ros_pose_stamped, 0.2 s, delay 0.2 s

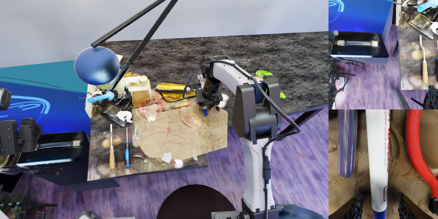R 448 -174 14, -4 -1 -100, 5 -100 1, 37. L 209 364 313, 58 6 -82, 5 -100 -4, 94. Camera -1 32 709, 54 -3 -84, -5 -100 0
right_pose: {position: {x: 0.4478, y: -0.1740, z: 0.0144}, orientation: {x: 0.999, y: 0.027, z: -0.019, w: 0.003}}
right_gripper: {position: 0.0374}
left_pose: {position: {x: 0.2085, y: 0.3645, z: 0.3128}, orientation: {x: -0.953, y: -0.017, z: -0.303, w: 0.028}}
left_gripper: {position: 0.0940}

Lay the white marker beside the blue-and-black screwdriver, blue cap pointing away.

right_pose: {position: {x: 0.4481, y: -0.1740, z: 0.0089}, orientation: {x: 1.000, y: 0.025, z: -0.017, w: 0.003}}
right_gripper: {position: 0.0362}
left_pose: {position: {x: 0.2085, y: 0.3644, z: 0.3126}, orientation: {x: -0.953, y: -0.017, z: -0.302, w: 0.028}}
